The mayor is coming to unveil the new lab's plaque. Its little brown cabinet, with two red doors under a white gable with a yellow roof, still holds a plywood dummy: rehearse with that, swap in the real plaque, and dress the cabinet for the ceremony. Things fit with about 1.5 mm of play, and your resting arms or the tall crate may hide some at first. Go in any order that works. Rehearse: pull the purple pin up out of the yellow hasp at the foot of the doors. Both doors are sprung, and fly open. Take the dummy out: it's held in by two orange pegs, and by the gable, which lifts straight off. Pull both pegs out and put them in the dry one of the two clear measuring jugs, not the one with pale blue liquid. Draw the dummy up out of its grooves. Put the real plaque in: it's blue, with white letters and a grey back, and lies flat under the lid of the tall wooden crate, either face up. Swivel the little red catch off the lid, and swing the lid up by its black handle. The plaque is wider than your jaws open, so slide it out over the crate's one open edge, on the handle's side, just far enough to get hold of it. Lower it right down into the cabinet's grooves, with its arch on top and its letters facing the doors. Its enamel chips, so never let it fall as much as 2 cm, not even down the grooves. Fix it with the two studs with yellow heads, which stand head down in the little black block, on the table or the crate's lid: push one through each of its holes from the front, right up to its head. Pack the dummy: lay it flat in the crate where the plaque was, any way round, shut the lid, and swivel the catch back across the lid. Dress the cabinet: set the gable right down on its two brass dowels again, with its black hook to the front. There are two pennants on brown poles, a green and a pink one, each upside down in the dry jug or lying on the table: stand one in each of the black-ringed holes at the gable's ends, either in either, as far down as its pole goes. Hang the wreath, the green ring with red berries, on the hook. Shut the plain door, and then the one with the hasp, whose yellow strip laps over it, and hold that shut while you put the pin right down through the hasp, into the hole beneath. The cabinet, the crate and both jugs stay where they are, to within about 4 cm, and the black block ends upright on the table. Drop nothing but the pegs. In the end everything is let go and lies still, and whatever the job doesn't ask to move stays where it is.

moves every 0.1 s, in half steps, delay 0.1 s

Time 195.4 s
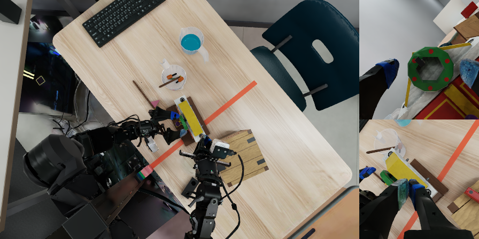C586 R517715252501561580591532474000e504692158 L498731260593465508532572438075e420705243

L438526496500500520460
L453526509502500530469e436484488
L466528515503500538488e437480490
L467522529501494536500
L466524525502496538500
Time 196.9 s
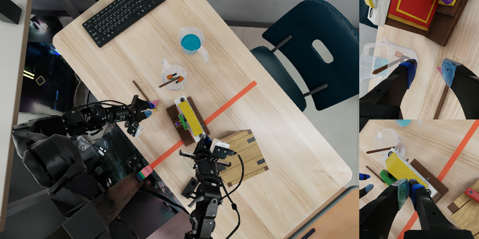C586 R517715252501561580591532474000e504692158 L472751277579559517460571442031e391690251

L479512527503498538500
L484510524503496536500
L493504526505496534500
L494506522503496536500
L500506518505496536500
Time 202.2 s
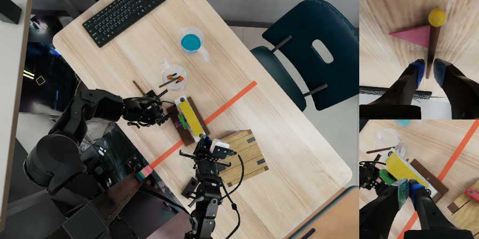C586 R517715252501561580591532474000e504692158 L463769291477588542419507442009e431693273

L502502498500500498494
L502502498498500498494
L502502498498500498494
L502494498
L503486495
L502474498
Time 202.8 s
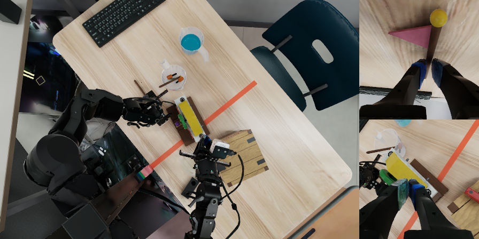C586 R517715252501561580591532474000e504692158 L463769290478588542419507442007e430693273

L503466504
L503462505
L503462504
L505476505
L505488507
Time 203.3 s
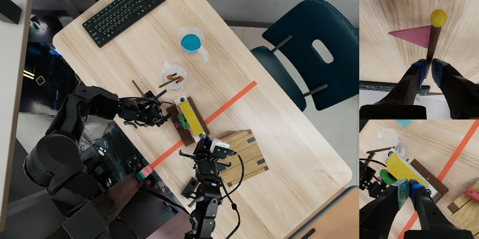C586 R517715252501561580591532474000e504692158 L463762289477588541419506441007e428691275

L503494505
L503494505
L503494505
L503494505
L503496505
L501496504
hold
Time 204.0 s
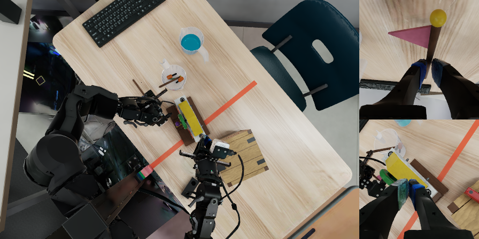C586 R517715252501561580591532474000e504692158 L463761290478588541419507441007e427691276

hold
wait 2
R492504500505500497500 L502494498497498495494
R484508499511502492500 L503488495492496491494
R469516496516502489500 L502476491486492482494
R460518494524502485500 L504470487481490475494
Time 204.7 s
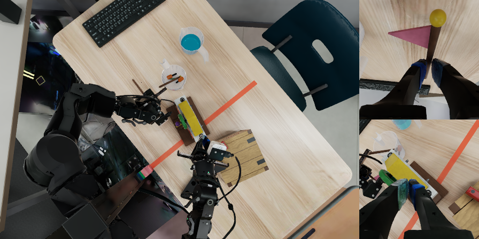C586 R515716252506556583592529474000e501692156 L464759290481591537421509440007e425689277

R451524491525502483500 L504462489480490473494e459460529
R449524492525502483500 L503462483478488474494e460456526
R450522494525502483500 L512456487482490471494
R452524493525502483500 L518454486482490471494
R452528493525504483500 L524450485480488471494
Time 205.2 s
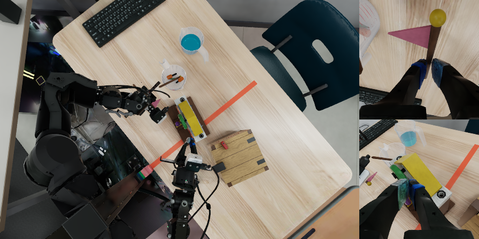C586 R503721250517529594596516478000e489695149 L467748286504598517431515429007e414679283

R452528493525504483500 L526450485480488471494
R454528493526504485500 L530448486482488469494
R458528492524504485500 L530448486480488471494
R466524493516504489500 L532448487480488471494
R475520495511502492500 L537446491482488471494
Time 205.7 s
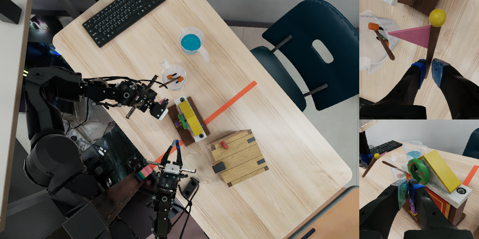C586 R494725249523506597597507477000e481697150 L474736282527596501442517420007e408673284

R487510498507500495500 L538448495482490471494
R494506499 L538450497480492469494
L537454503480492469494
L534458506480490471494
L530468506478490474494
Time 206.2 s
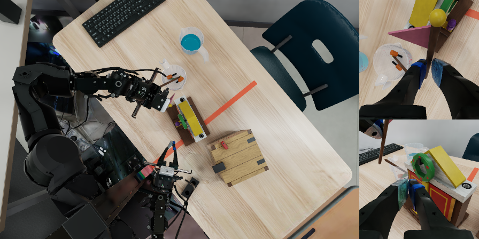C586 R492727248523501597597505477000e479698151 L485722280553584487454516413007e404668284

L532472508478490474494
L532478508476490474494
L532482506476490474494e502500502
L533486504476488474494e506506501
L533490502477490476494
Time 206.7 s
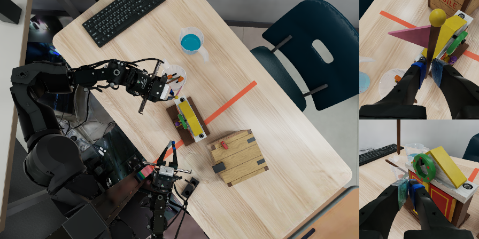C586 R491727248523501597597505477000e478698151 L493713281574563477464509407007e403668284

L521496502485494487494
L516504501488494490494
L522498500485492485494
L518500498485492487494
L508510500493496493494
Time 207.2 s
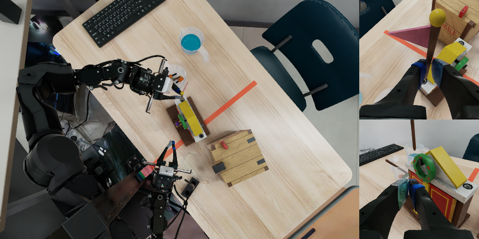C586 R491727248523501597597505477000e478698151 L500711281584548474469501405007e405671284

L502518500
L500522500
L500522498496498501494
L500522498
L499524496
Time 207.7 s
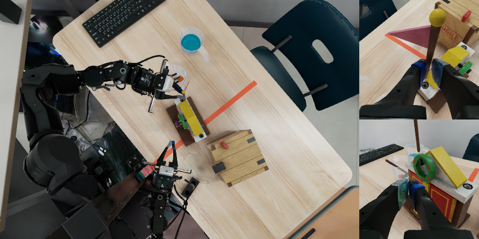C586 R491727248523501597597505477000e478698151 L501713282586544474471500404007e406673283

L497518496
L497512496e503494504
L498510498
L498506500
L499504504
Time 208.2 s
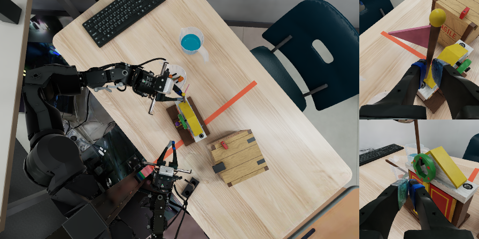C586 R491727248523501597597505477000e478698151 L501715280585545473470498405007e407674283

L498504502
L498504500
hold
hold
hold
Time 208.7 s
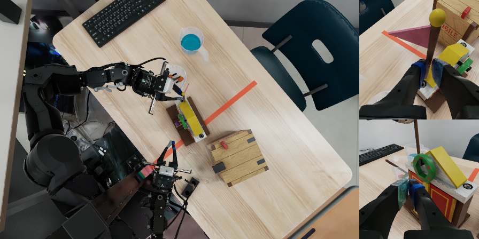C586 R491727248523501597597505477000e478698151 L501716281585545473471498404007e407673283

hold
L497504505
L495510507503500504494
L494514509504500507494
L495510505504500507494
L499508504
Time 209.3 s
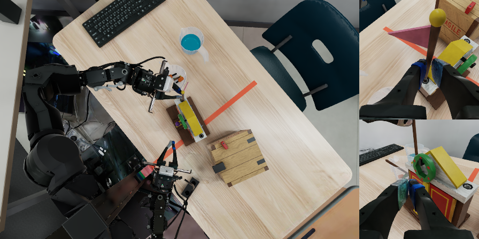C586 R491727248523501597597505477000e478698151 L500717283584547475472499404007e407673283

L500512500
L500512498
L499514496
L500518498
L500518498
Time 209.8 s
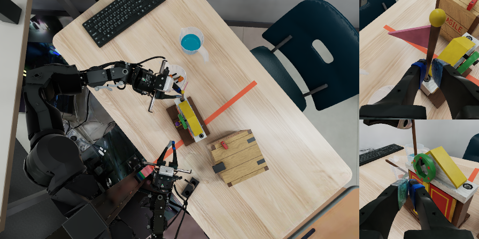C586 R491727248523501597597505477000e478698151 L500719283584547475471500404007e408674283

L498522498
L496528499
L494530499501500506494e507498505
L490536500504500507494e507498505
L494526501503500505494
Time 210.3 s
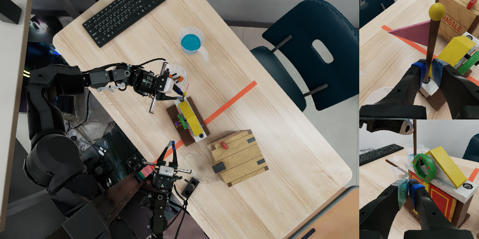C586 R491727248523501597597505477000e478698151 L500722282585547474471499404007e409675283

L496518503
L496520503
L496524501
L496522503
L496520503
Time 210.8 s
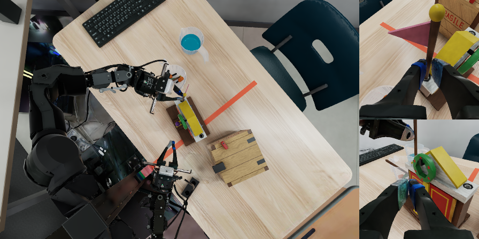C586 R491727248523501597597505477000e478698151 L501725282584547474471499404007e410676283

L496522503
L496520503
L496514503
L496508503
L496508503
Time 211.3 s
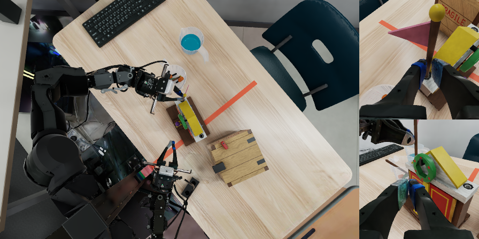C586 R491727248523501597597505477000e478698151 L501727282584547474471499404007e411677283

L496508503
L496508503
L496506503
L496506503
L496506503
L496506503
R502496500497500507500 L496504503500500502520
R504492499494500513500 L496504503500500502520
R504482497493500524500 L500500498500500500514
R505478493492500530500 L505492493
R507470493493500534500 L484480499
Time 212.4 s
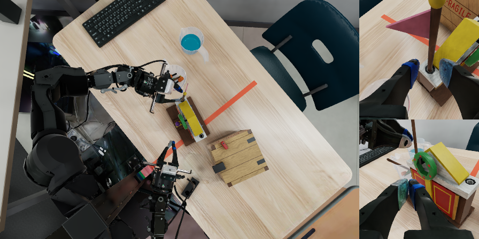C586 R492726248523509597596517476000e479697149 L500729284583550476472500404025e410676283

R507470495489498535500 L461470508
R507468495491498535500 L454476515501494506500
R505466495491498535500 L462482514502488510500
R505470493491498535500 L477496509503482516500
R507466495491500535500 L485508507506476521500
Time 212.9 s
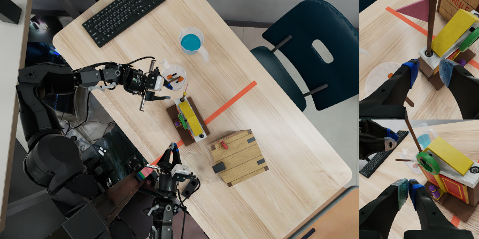C586 R493720246515526595585545474000e481693144 L491726287581555482479499402026e404670283

R507470493489500535500 L492508502506476521500
R507468495491498535500 L492508500504478522500
R507470495491498535500 L491510504504476522500
R509468496490500533500e505502505 L493508505506476521500
R509468496490500531500e502506508 L495508505506476521500
